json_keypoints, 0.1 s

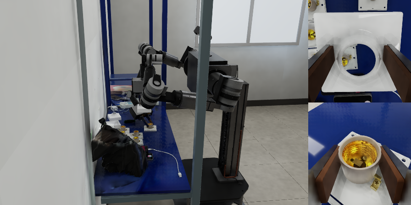R 363 -9 34, -43 74 -52, 87 50 0, 33. L 409 112 235, -1 -17 -98, -100 7 0, 45. Camera 526 1773 847, -10 -93 -34, -99 11 0
{"right": {"points": [414.2, -97.9, 96.2, 340.1, -22.1, 34.1, 385.7, 4.4, 34.3]}, "left": {"points": [410.0, 132.6, 353.4, 376.6, 114.2, 235.1, 441.0, 109.5, 235.3]}}

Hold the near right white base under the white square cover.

{"right": {"points": [408.5, -99.2, 91.3, 349.1, -14.7, 29.4, 366.5, -4.8, 29.4]}, "left": {"points": [410.1, 132.7, 353.6, 399.0, 112.7, 235.4, 418.9, 111.3, 235.5]}}
